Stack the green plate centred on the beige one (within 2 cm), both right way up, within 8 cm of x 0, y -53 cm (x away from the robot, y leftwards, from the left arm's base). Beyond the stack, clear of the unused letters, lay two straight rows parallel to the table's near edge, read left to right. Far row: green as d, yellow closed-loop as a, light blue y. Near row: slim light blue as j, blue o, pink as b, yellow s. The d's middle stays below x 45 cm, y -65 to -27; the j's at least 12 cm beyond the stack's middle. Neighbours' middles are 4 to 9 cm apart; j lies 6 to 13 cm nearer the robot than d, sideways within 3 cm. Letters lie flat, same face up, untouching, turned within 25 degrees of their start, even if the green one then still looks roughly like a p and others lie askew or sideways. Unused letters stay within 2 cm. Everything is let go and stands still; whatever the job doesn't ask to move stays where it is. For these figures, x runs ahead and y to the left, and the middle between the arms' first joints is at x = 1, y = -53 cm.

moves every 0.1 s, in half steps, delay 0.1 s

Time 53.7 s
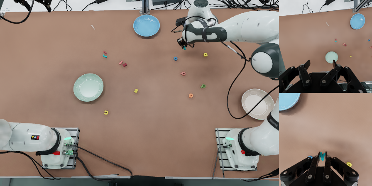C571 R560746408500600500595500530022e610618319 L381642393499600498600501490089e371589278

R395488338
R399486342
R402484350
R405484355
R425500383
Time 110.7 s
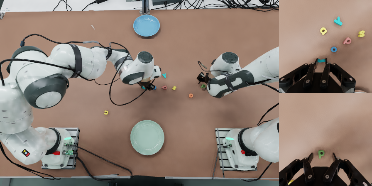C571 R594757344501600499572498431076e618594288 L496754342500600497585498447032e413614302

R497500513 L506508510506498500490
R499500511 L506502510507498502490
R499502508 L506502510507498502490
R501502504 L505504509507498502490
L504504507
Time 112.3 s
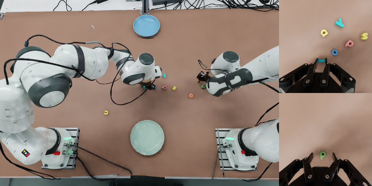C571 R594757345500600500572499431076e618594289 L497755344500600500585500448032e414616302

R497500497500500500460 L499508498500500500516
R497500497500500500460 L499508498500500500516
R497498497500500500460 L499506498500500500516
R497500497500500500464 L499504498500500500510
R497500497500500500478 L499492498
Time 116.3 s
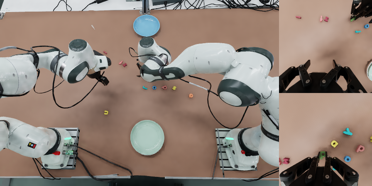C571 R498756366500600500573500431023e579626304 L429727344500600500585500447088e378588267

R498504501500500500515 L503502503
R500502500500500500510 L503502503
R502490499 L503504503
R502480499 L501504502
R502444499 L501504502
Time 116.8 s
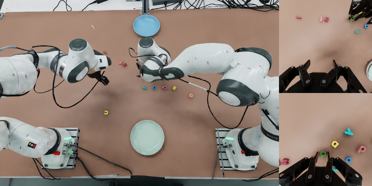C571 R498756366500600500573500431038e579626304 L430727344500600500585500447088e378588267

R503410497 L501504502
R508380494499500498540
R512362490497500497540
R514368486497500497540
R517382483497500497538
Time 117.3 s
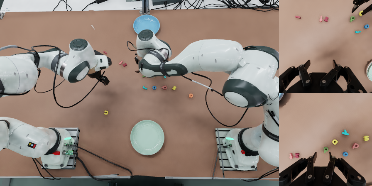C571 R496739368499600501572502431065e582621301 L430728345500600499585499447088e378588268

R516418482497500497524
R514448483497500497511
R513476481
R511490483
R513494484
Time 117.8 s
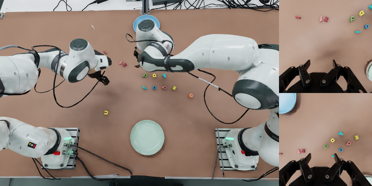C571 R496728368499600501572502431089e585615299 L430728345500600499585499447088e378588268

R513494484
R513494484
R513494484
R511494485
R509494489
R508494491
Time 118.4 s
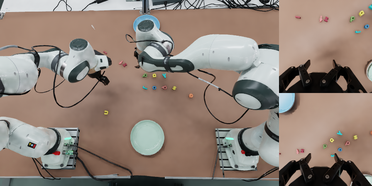C571 R497728367500600500572500431089e585615298 L430728345500600499585499447088e378588268

R508496494
R506498495
hold
hold
hold
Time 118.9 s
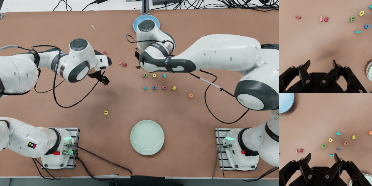C571 R499728366501600500572500431089e586614298 L430728345500600499585499447088e378588268

R496502501
R494502502
R494502502
R495502504
R495502504
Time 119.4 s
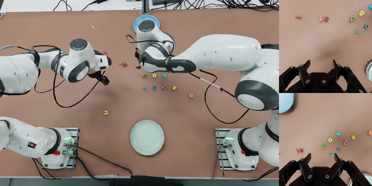C571 R499728366501600500572500431089e586614298 L430728345500600499585499447088e378588268

R495502504
R494502502
R494502502
R494502502
R496502501
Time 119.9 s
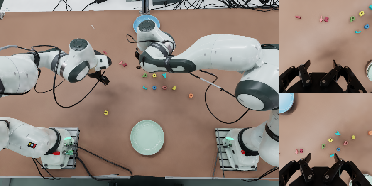C571 R498728366500600500572500431089e586614298 L430728345500600499585499447088e378588268

R496502501
R496502501
hold
hold
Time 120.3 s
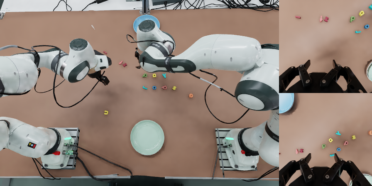C571 R498728366500600500572500431089e586614298 L430728345500600499585499447088e378588268

done
